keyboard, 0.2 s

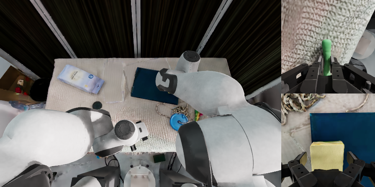R 212 841 378, 0 100 0, -98 0 20, 85. L -49 857 80, 1 100 -1, 37 -1 -93, 15. Camera 879, 1 93 38, 100 -1 0

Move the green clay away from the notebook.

L> x15
